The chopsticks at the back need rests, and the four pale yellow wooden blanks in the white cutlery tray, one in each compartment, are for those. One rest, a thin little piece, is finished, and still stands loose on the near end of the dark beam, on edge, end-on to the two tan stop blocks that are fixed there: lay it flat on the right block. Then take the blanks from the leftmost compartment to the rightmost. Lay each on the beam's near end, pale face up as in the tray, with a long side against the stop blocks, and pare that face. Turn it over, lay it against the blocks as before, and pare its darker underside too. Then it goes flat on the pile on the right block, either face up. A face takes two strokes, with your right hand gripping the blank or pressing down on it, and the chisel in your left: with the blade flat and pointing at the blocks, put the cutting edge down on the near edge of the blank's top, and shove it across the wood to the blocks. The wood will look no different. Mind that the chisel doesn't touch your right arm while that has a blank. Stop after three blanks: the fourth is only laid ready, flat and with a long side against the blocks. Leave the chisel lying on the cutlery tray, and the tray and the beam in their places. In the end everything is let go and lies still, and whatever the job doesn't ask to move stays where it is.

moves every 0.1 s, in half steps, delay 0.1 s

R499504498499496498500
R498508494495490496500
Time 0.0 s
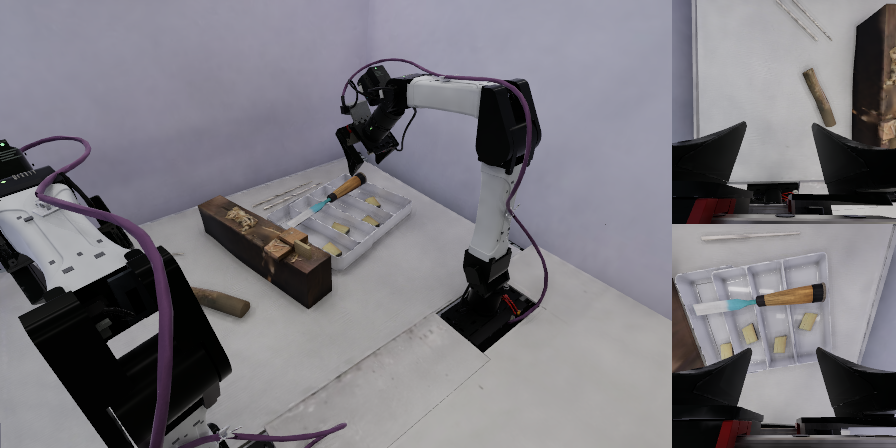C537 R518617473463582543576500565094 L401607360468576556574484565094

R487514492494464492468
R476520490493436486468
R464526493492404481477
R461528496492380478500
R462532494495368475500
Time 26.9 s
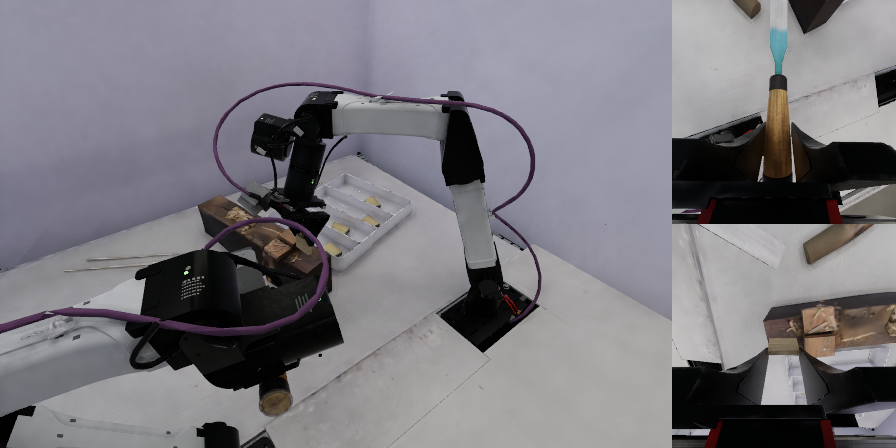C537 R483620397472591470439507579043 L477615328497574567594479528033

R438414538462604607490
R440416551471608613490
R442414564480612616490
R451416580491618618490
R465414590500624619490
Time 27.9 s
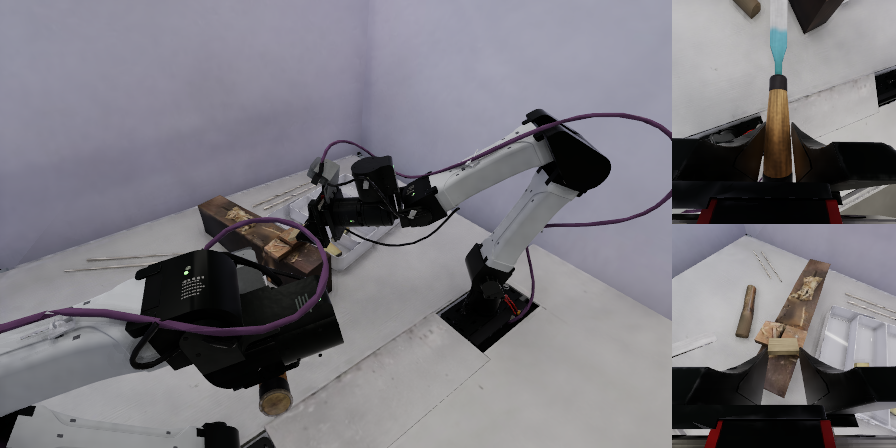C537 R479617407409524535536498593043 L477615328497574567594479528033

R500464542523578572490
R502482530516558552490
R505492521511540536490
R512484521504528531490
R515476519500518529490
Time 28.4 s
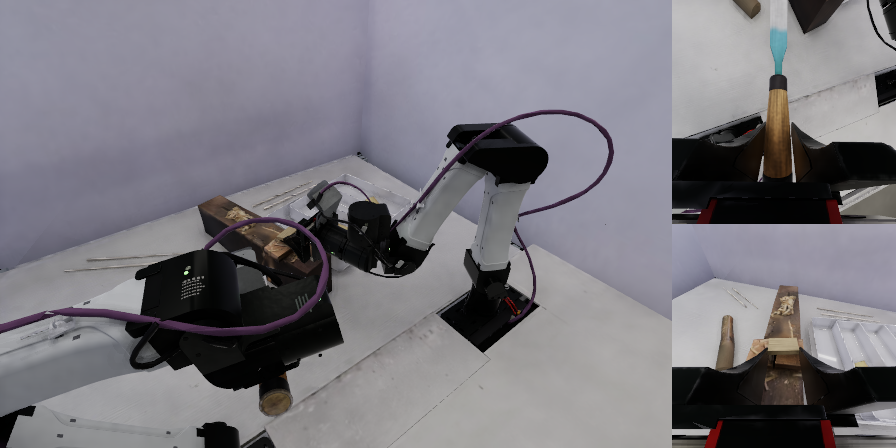C537 R475621410420500560560496580043 L477615328497574567594479528033

R513484515499514523490
R512502511499510513490
R511500509497510509490
R511494509497508509490
R511486509498508511490
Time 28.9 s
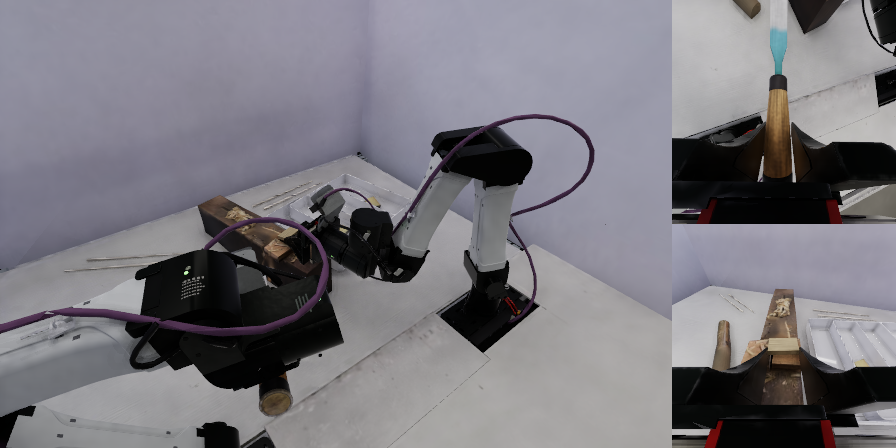C537 R475622411422496562562498578043 L477615328497574567594479528033

R511486509498508511490
R510486508498508511490
R510486508498508511490
R509488506497508509490
R506492505499506506490
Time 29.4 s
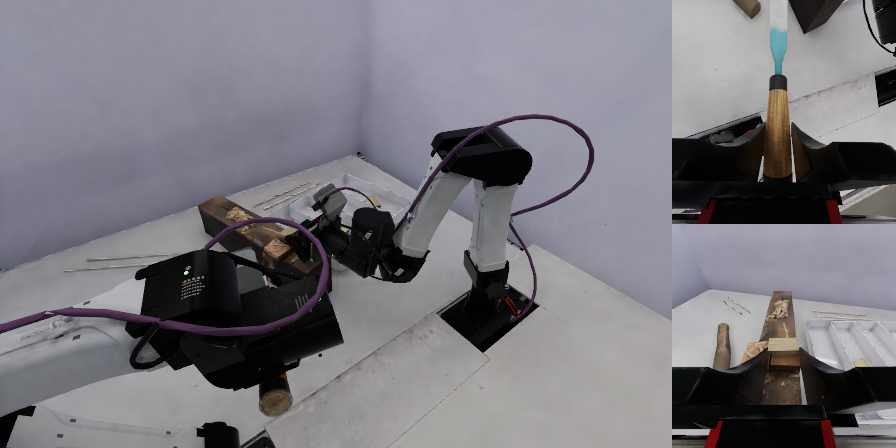C537 R476621412423494564564500577043 L477615328497574567594479528033

R504498502
hold
hold
hold
hold
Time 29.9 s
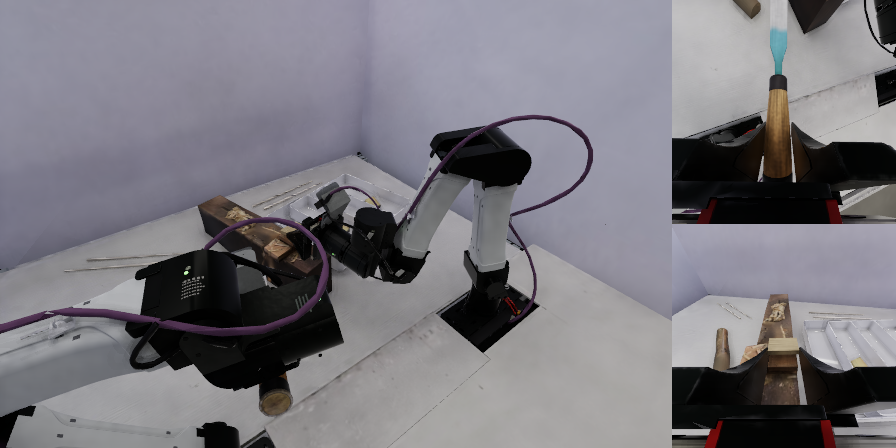C537 R477620412425492566566502575043 L477615328497574567594479528033

hold
R499502498500498500490
R499504498
R499510498499498503490
R497512499
R497516499
R500512500500500500490
R500512500501500497531
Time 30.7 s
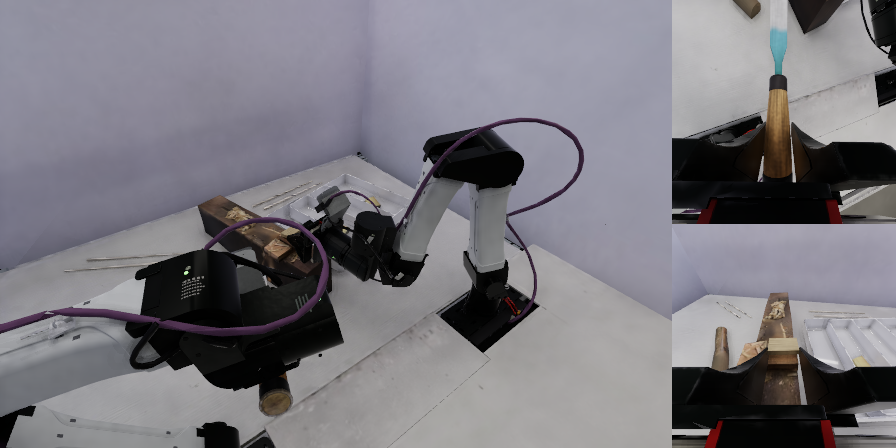C537 R477622412425491566566502575043 L477615328497574567594479528033

R500512500499500496531
R500512500499500496526
R500508500
R500508500
R500508500
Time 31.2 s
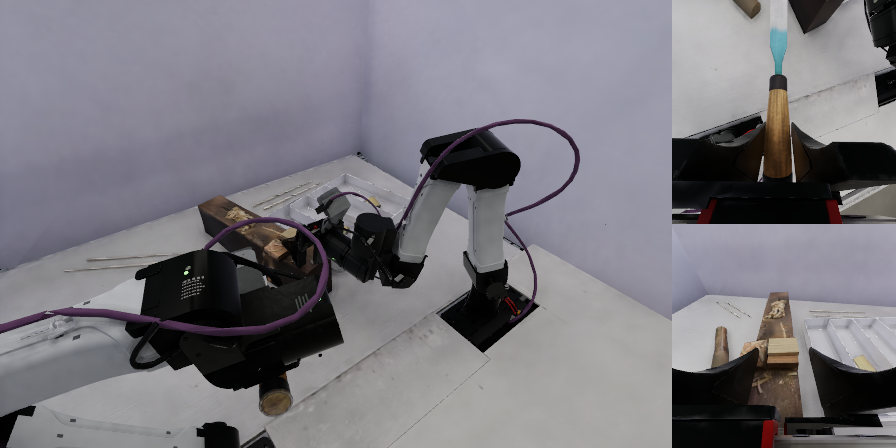C537 R477623412425491566566502575072 L477615328497574567594479528033

R500508500
R500506500
hold
R508518497494500480500
R517534493488500462500
R529526490481500452500
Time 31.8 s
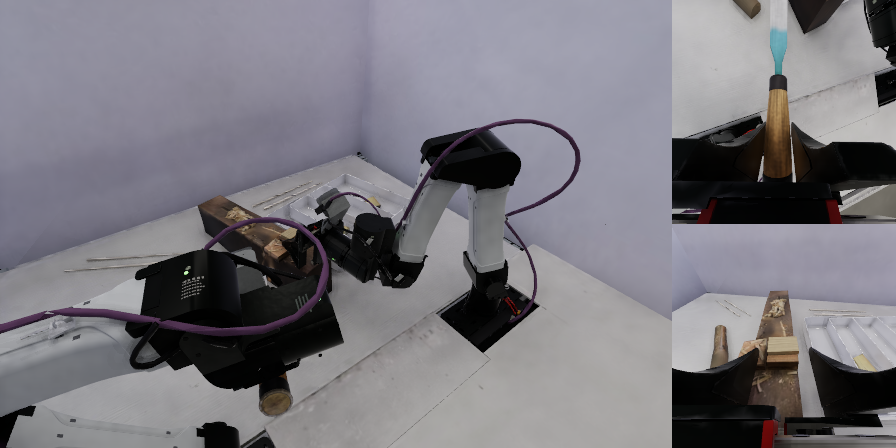C537 R477623412425494566566502575072 L477615328497574567594479528033

R537520484477502445500
R536500482475502449500
R534480482474502455500
R524460493479508476500
R516448501483514493500
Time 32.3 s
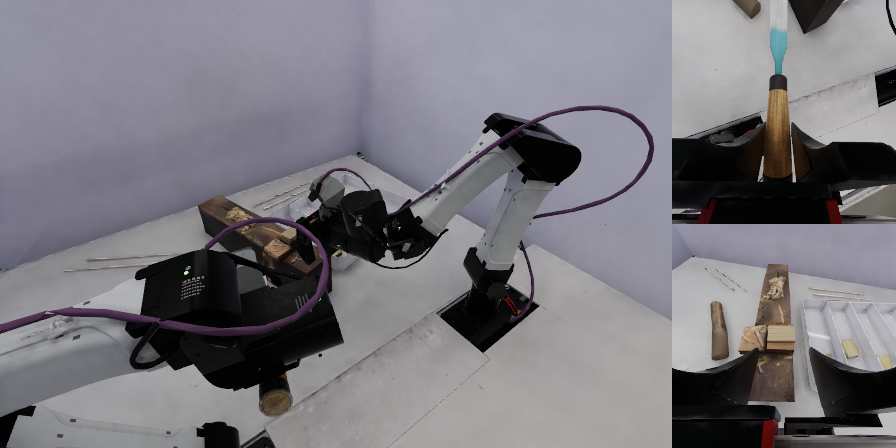C537 R482621409426520565565496576072 L477615328497574567594479528033

R520470511483526493500
R526484521485538489500
R535488529480552485500
R543498534479560480500
R551502535474568477500
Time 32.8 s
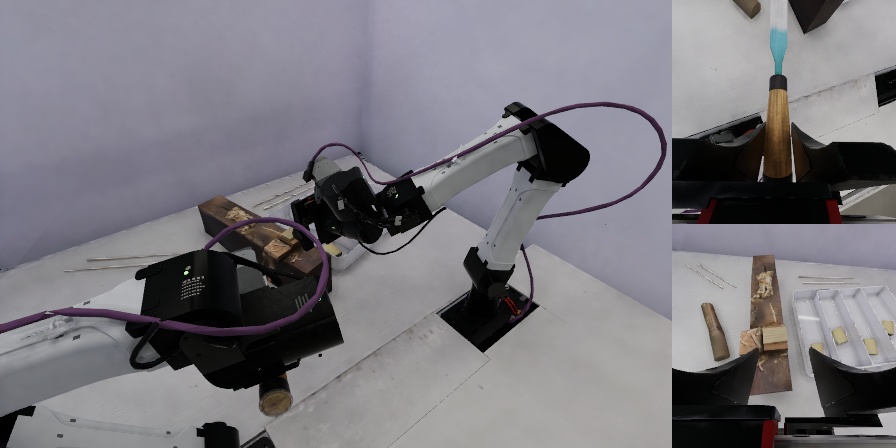C537 R484616410438533572575498566072 L477615328497574567594479528033

R562502540471572476500
R565494545470578477500
R570490549468582478500
R570492552463588482500
R568500546458590485500
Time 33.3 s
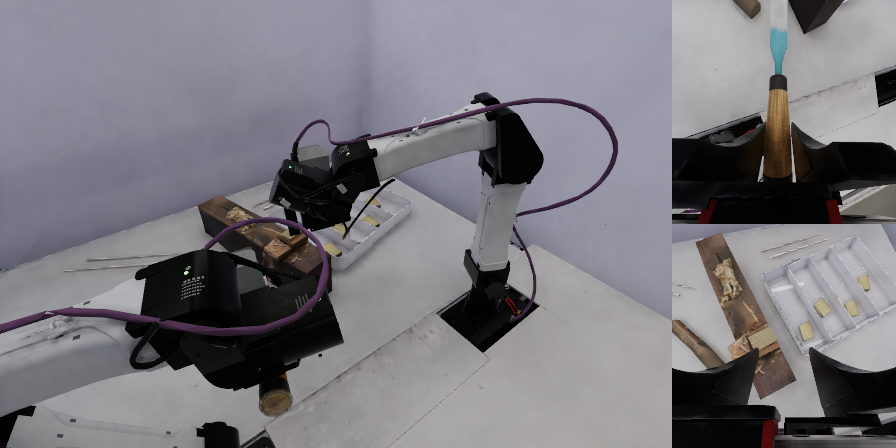C537 R486616414473554580594499533072 L477615328497574567594479528033

R560528541448596495500
R552550540441604502500
R541580545433612515500
R527596547429618527500
R524602552436610534500
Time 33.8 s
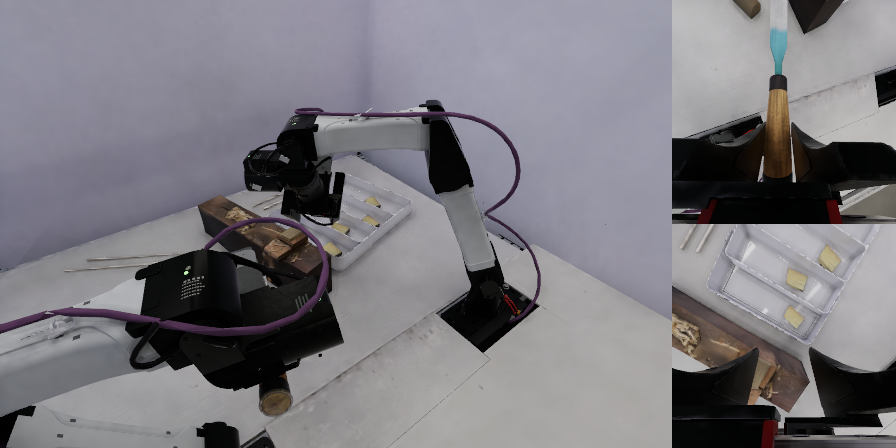C537 R490625424514578561597501475072 L477615328497574567594479528033

R516598552447600539500
R523572540464574529500
R530554530477552516500
R521524517488528508500
R515502511495514503500
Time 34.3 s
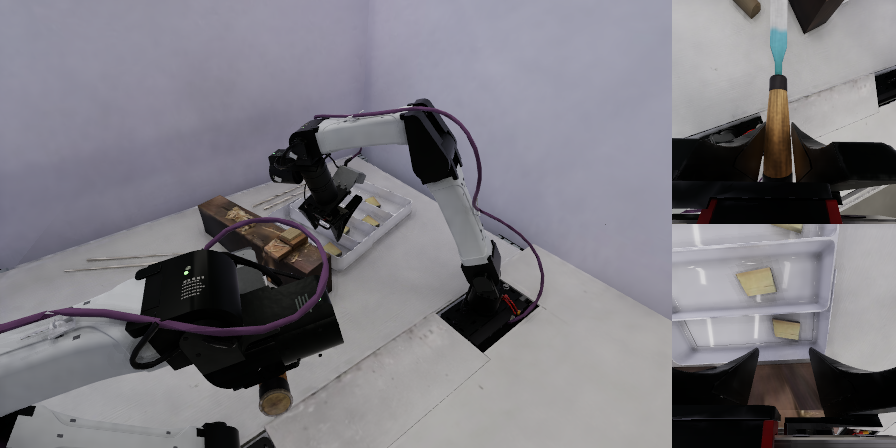C537 R497642433526593527572500430072 L477615328497574567594479528033

R507492507498508501500
R507490507500506500500
R510490508
R510490508
R510490508
R510490508
R510490508
R509490506
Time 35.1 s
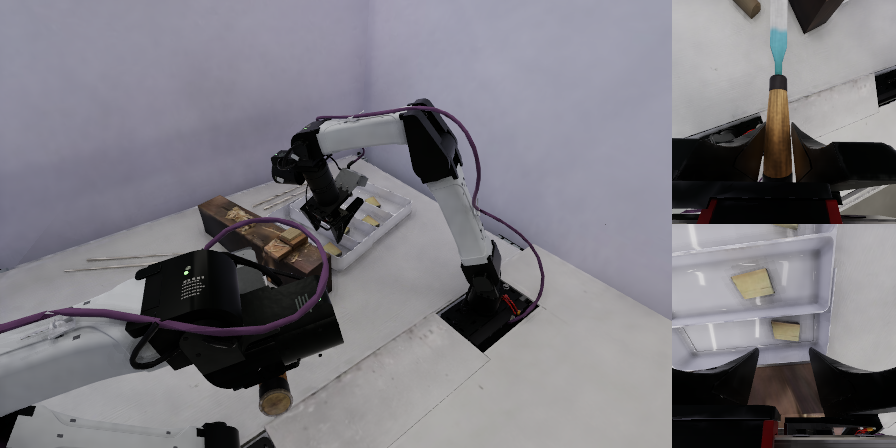C537 R497643433526593525569500428072 L477615328497574567594479528033

R507490503
R504490499
R500492500
R497492499
R496492501
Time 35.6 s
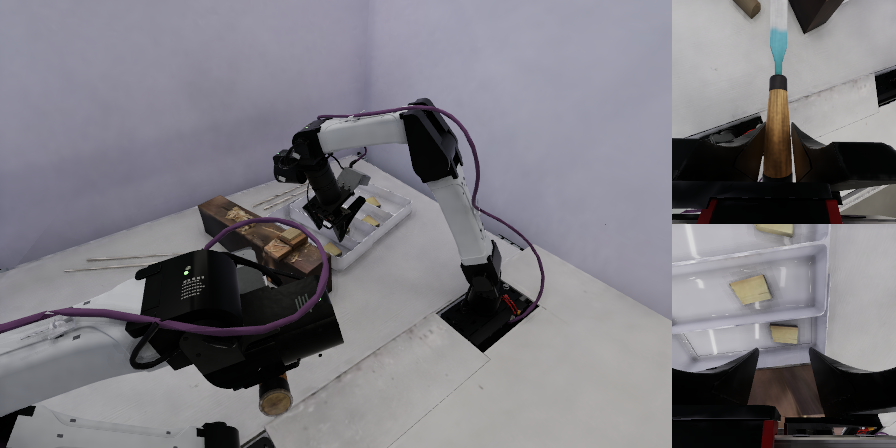C537 R499642434528593524568499427073 L477615328497574567594479528033

R497494499
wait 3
R494506502502498503500
R489514502502498506500
R488532504503496508500
R488550504503496508500
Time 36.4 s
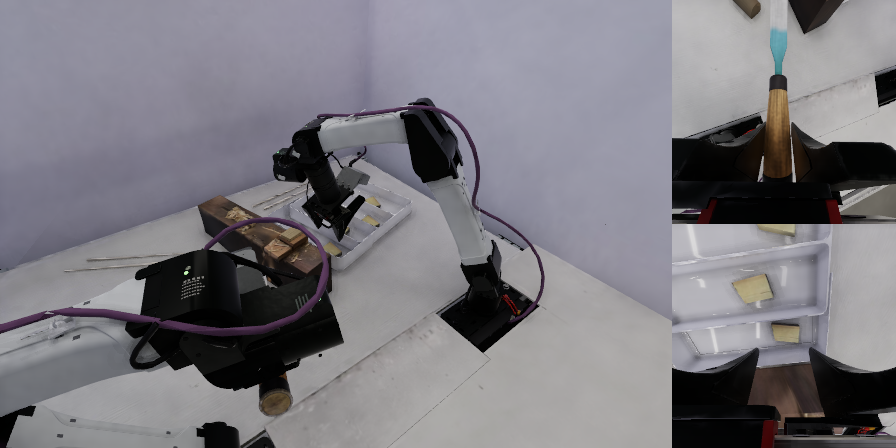C537 R498642434527593525568500427073 L477615328497574567594479528033

R493564500503496505500
R493566500
R496556501501496502500
R497546499
R497534499500498500500
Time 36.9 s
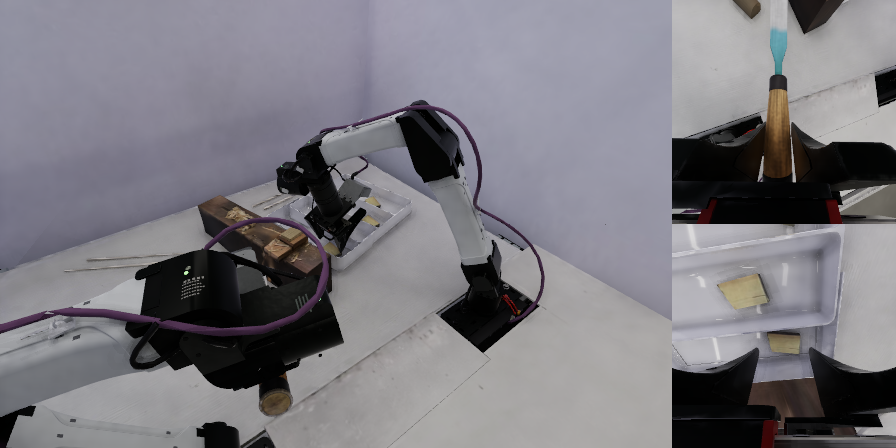C537 R499650434526593525568501427073 L477615328497574567594479528033

R502530496
R503524498
R503524498
R502522496
R502522496
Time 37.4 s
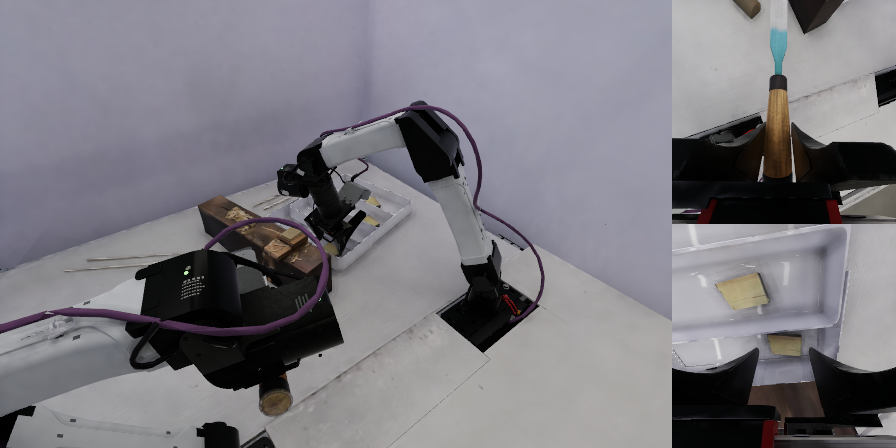C537 R499652434525593525568501427073 L477615328497574567594479528033

R502520496
R502520496
R501518497
R500514500
R500510500
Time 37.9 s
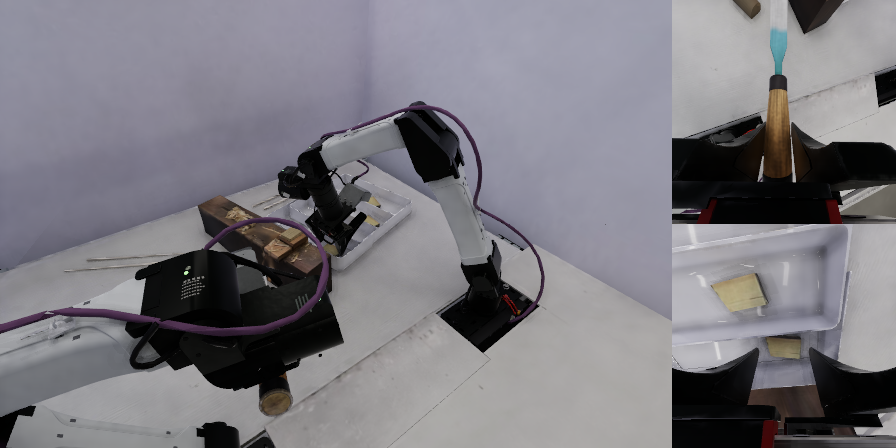C537 R499653433525593525568501427073 L477615328497574567594479528033

R502508499
R502508499
R502506499
R503506501
R502506499
hold
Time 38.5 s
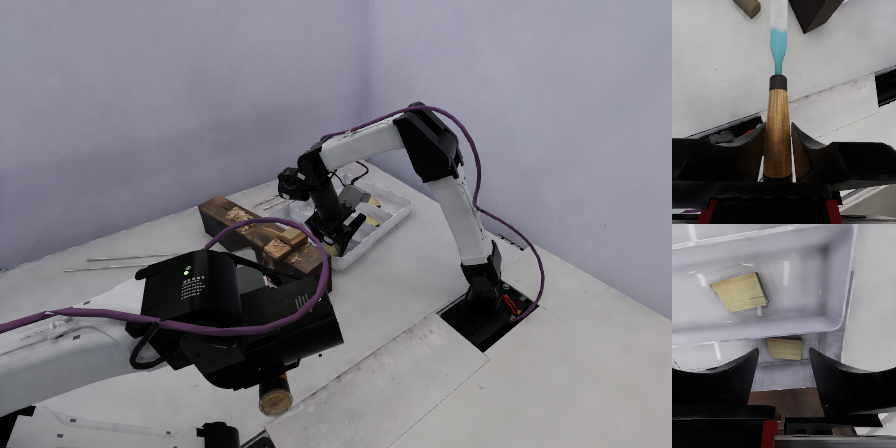C537 R499654434525593525568501427073 L477615328497574567594479528033

hold
hold
hold
R500498500499500498463
R500498500499500498463
R500498500499500498473
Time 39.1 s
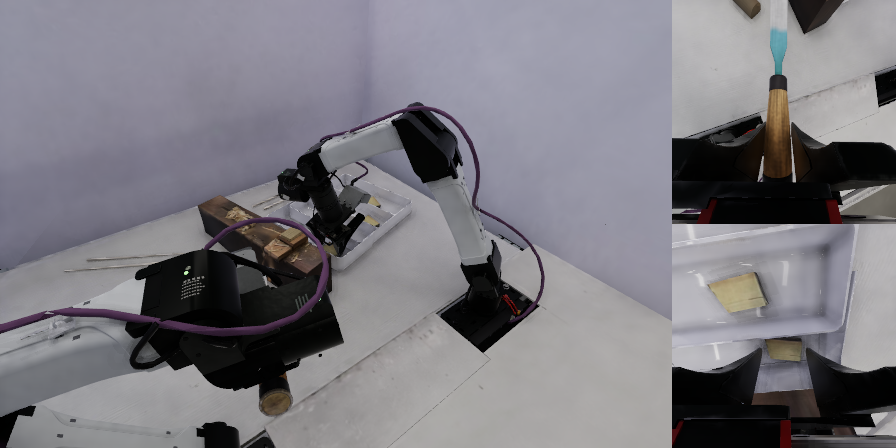C537 R499655433526593525569500427056 L477615328497574567594479528033

R500496500500500500489
R500496500500500500489
R500496500500500500489
R498496501
R498494501
R502488499
R509482496499500496490
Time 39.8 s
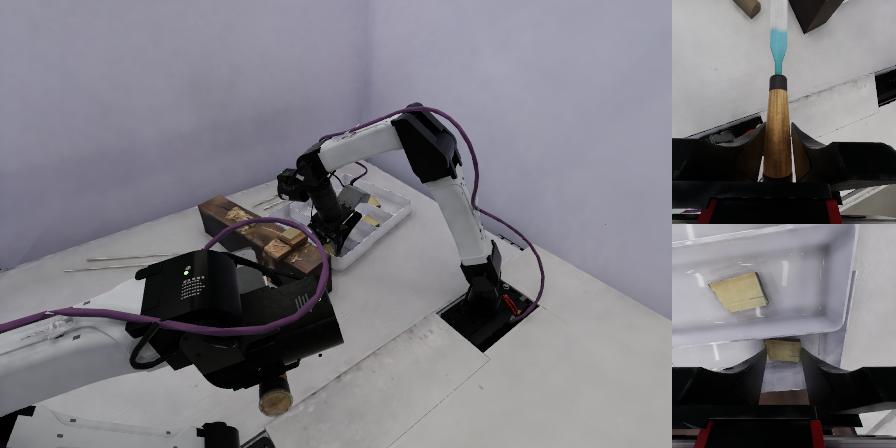C537 R499655433526593525569500427048 L477615328497574567594479528033

R517452486497492492490
R521420478496482491490
R517390457495450493490
R513368438496420498490
R505352412497388502490
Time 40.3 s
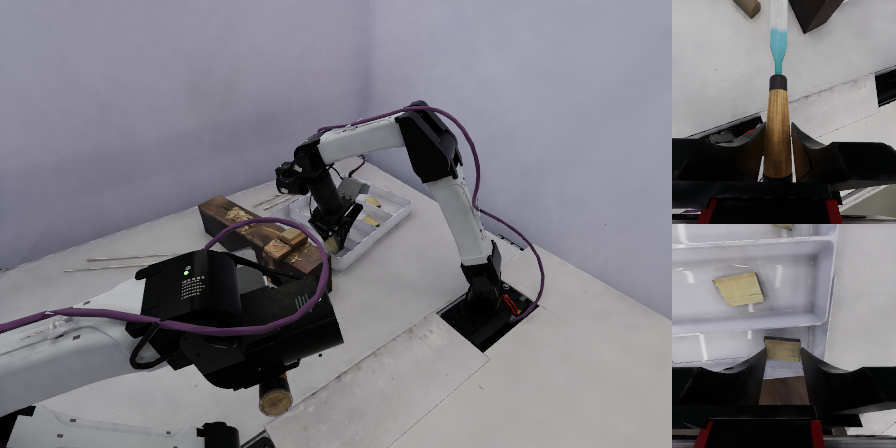C537 R501647431528593524576494435048 L477615328497574567594479528033

R497346400497368507490
R481376399500358510490
R468410401502352513490
R457448406501350512490
R446474408500348510490
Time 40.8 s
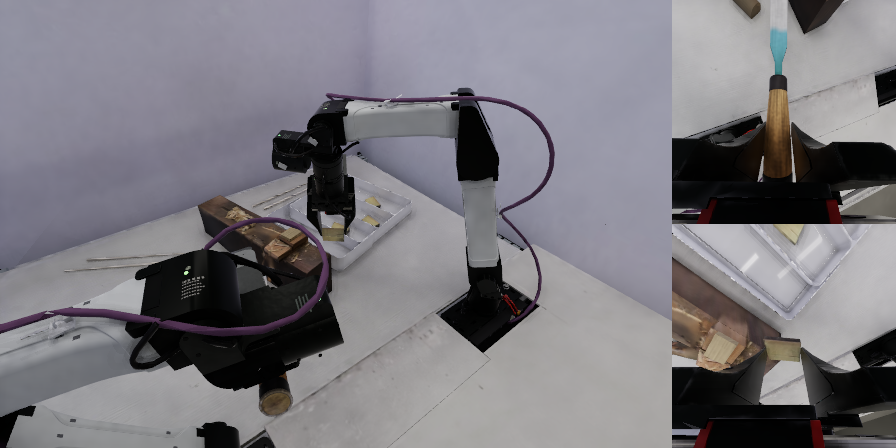C537 R498624411501595532600497507048 L477615328497574567594479528033

R438490421497356507490
R432494433497364507490
R433492456496398508490
R431492474497428509490
R434498489497460514490 L503498501499496498490
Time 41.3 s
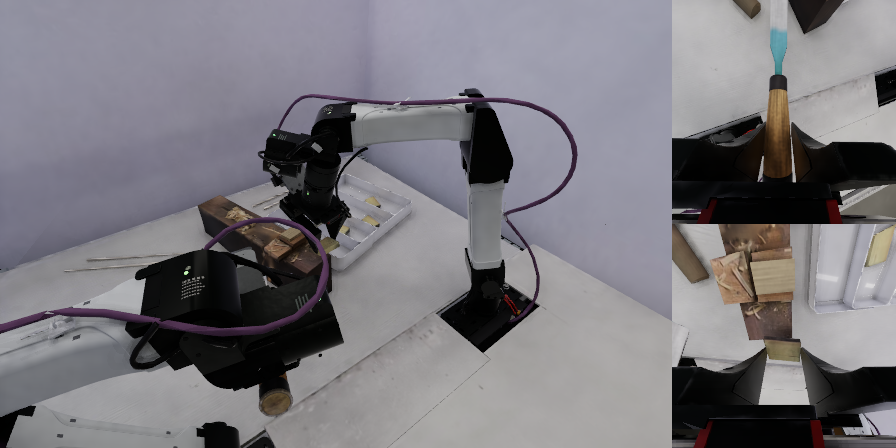C537 R492623399482596520567497574048 L477615328497574567594479528033

R442502496499482516490 L504496499501494497490
R454506497499492516490 L544486504501496494490
R460506498500496517490 L581476508501500494490
R461508500499498516490 L618464523503494493490
R463510503497498514490 L641456536505488489490
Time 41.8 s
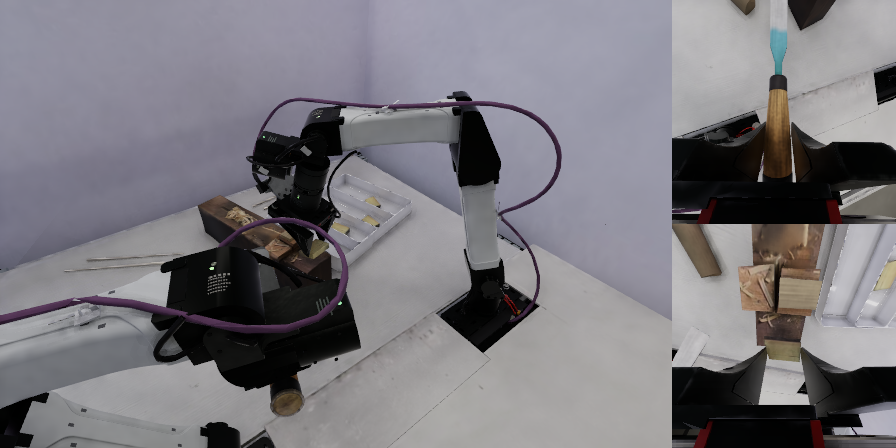C537 R487624399479596517558498581048 L483614328496575566594481527033

R464516508498498511490 L652466562508468487490
R462518509498498511490 L654478586510454490490
R464518511498498511490 L634488602511442495490
R463514513498500511490 L610492611512436496490
R469508512498500511490 L573492598512446496490
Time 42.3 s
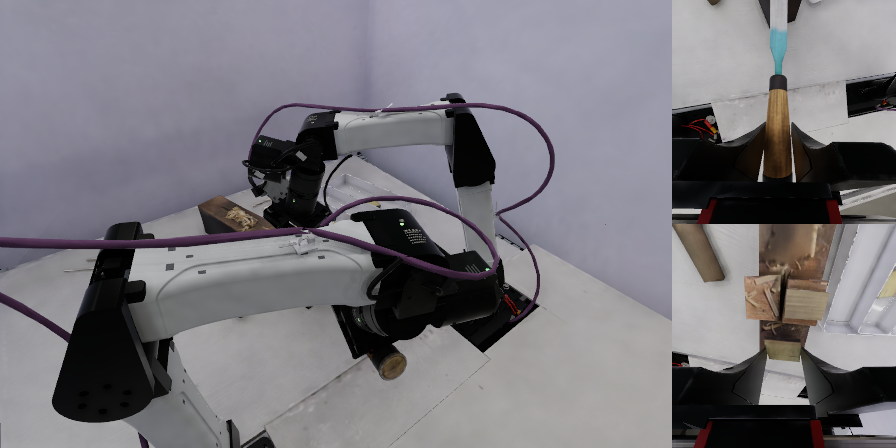C537 R485627399479596517557498582048 L513613339481575564588484544033

R472506509498502511490 L538488580511458498490
R473500507499502513490 L498486560507470500490
R475496505499502513490 L478482552505476504490
R475496505499502513490 L472482537503482505490
R475498505499502513490 L474482525503488505490
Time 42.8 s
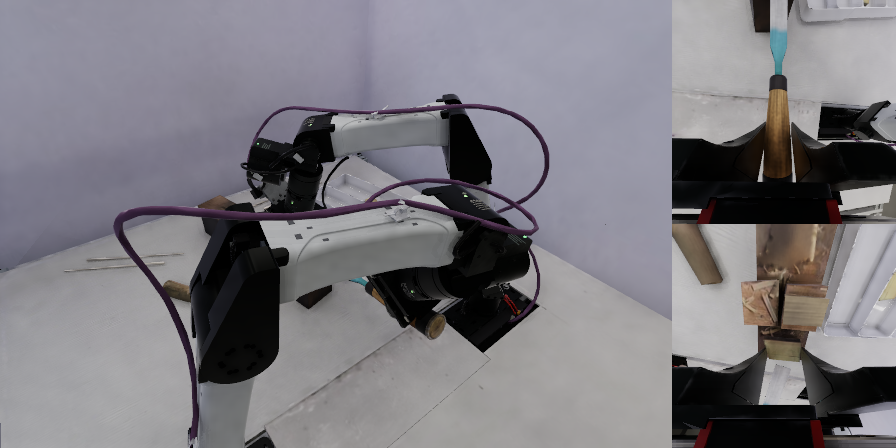C537 R484628400479596517557498582048 L524615353470574561576479562033

R476498504499502513490 L480486514503492505490
R482498502498500508490 L480484509503494505490
R490500500 L481484508503494505490
L480484506502494506490
L481486508503496505490
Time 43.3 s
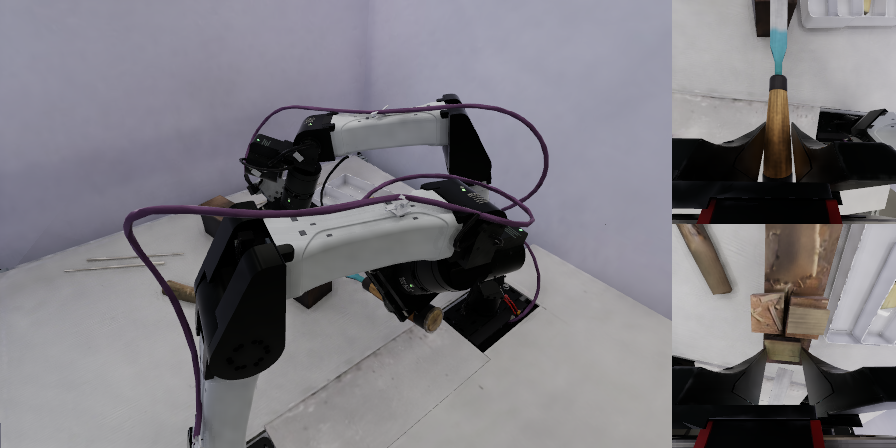C537 R481628401474595516557502582048 L523614355468573560574479564033

R504502499 L485492506
R504502499 L491498504
R504502499
R504502499
R504502499
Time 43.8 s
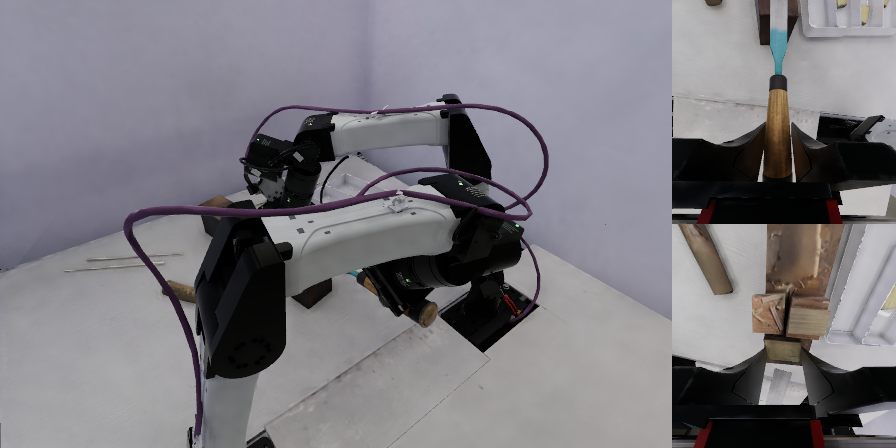C537 R480628401474595516557502582048 L521613356466572561573480565033

R504502499
R504502499
R504502499
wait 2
R498502504 L497502499498500504490
R492504506501498502490 L495504503497500507490
R487508509 L491506511497500509490
R482510512 L488510518495500513490
R484510511 L491512518495500513490
R484508509499502503490 L494512516495500513490
R483500504 L501504509497502509490
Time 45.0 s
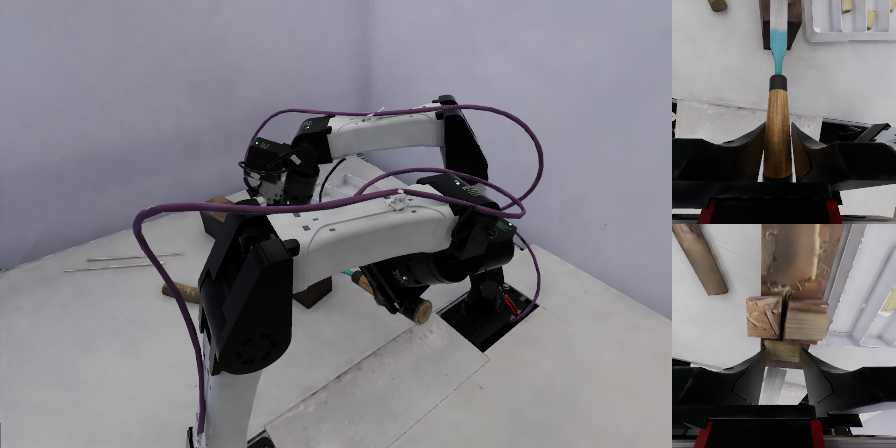C537 R481630402476596516557501582048 L519615358462571559573483567033

R482500502500502507490 L503498505499504506490
R482506502500502507490 L505494504
R481512501500502507490 L508496504501504502490
R486514500499502506490 L508504504
R490516500 L508514504
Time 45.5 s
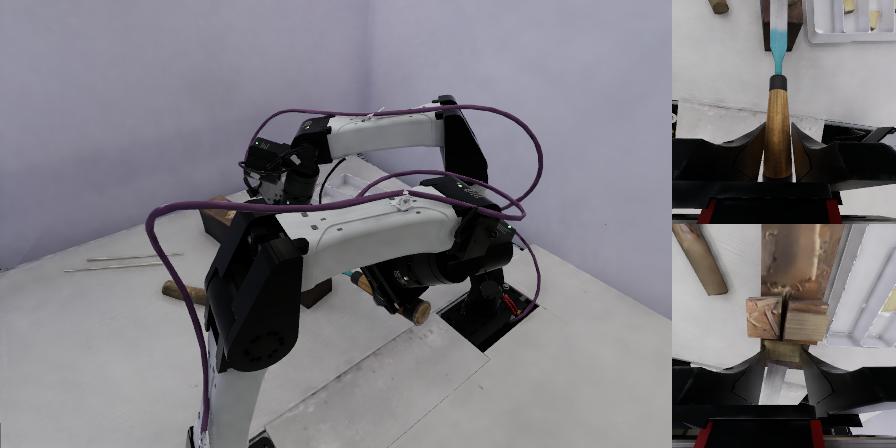C537 R481630402475596516557501582048 L519616359460571559573485567033

R492510498 L507518503
R493506497 L503522501498504504490
R493508497 L502516499
R493508497 L503508501
R493508497 L503506501
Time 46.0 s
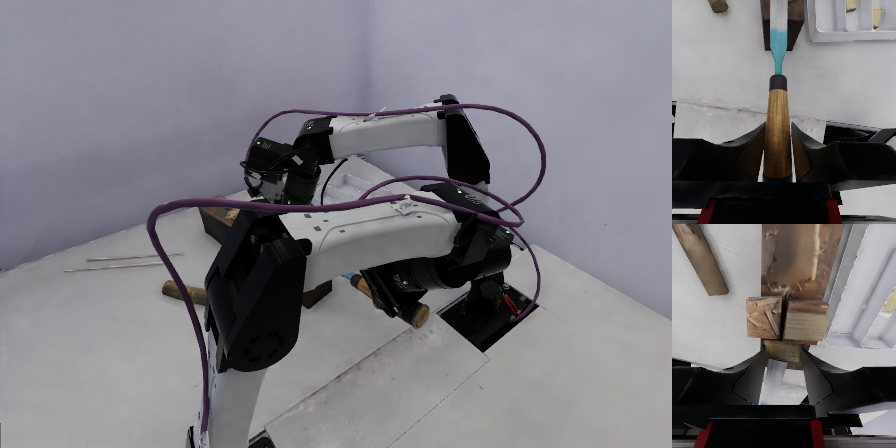C537 R481630402474595516557501582048 L519618359460570559573486567033

R493508497 L503506501
R493508497 L503506501
R493508497 L503504501
R493508497 L503504501
R493506497
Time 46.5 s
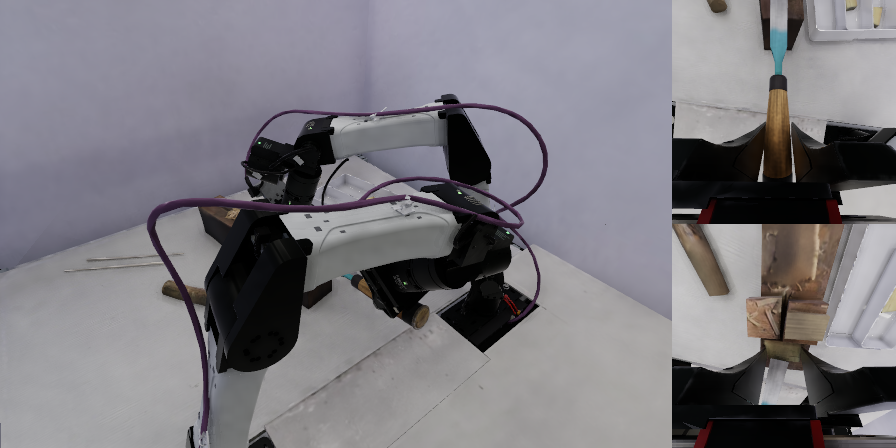C537 R481630402474595516557502582048 L519618359460570559573486566033

R493508497
R493508497
R493506497
R493506497
R493506497
R493508497 L500500500
R493506497 L500498500
R493506497 L503496501
R493506497 L508494502
R493506497 L510496500
R493506497 L512496499
